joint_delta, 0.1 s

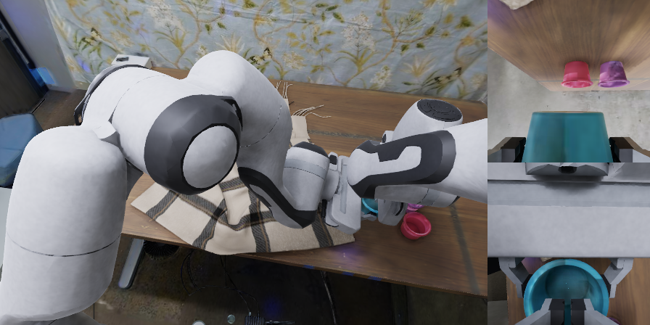R joints 14 -2 -15 -151 -1 150 -41, 432 -258 165, 2 0 -100, 100 -7 2, 5. L joints -19 38 -21 -114 -106 129 20, 431 -250 129, -7 -96 -26, 100 -8 0, 65. Camera -6 -2 807, 60 10 -80, 17 -99 0

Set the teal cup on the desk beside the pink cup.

R500519502494485525519502 L500500500500500500500496
